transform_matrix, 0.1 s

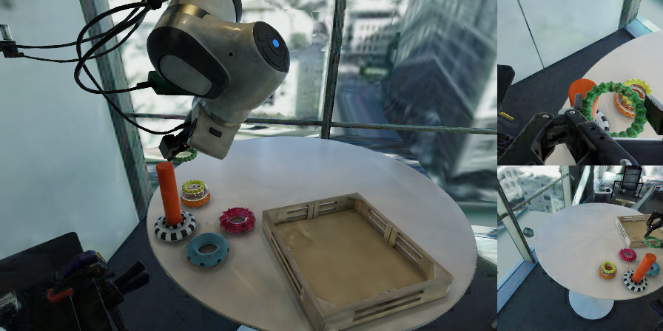R 439 107 230, -9 74 -66, 99 11 -2, 63. Camera 206 -425 495, 55 69 -48, 78 -63 -1
matrix: -0.059 0.994 -0.094 0.439 0.662 0.110 0.742 0.107 0.747 -0.019 -0.664 0.230; gripper: 0.063

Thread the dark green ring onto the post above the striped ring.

matrix: -0.057 0.996 -0.070 0.418 0.680 0.090 0.728 0.125 0.731 -0.007 -0.682 0.225; gripper: 0.048
